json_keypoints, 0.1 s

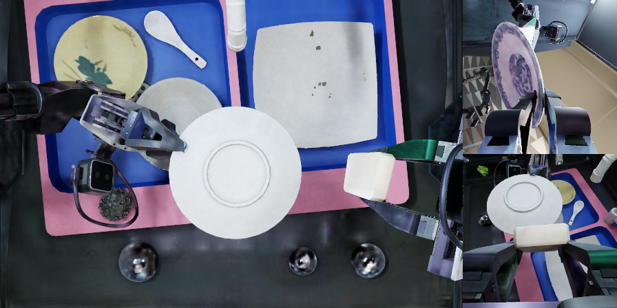R -30 -153 366, 18 75 -64, 97 -24 0, 36. L 1 57 279, -36 -73 58, 26 53 81, 5. Camera -2 0 859, -1 -1 -100, 0 -100 1
{"right": {"points": [-51.7, -243.2, 442.3, -56.9, -146.5, 366.2, -2.8, -159.8, 366.0]}, "left": {"points": [44.7, 144.4, 209.2, 4.5, 63.9, 289.6, -2.0, 50.6, 269.2]}}

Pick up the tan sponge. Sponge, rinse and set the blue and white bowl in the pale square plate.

{"right": {"points": [-50.5, -245.3, 438.0, -37.9, -153.6, 361.0, -18.4, -158.4, 361.1]}, "left": {"points": [44.8, 144.4, 209.2, 3.9, 62.6, 287.5, -1.2, 52.1, 271.3]}}
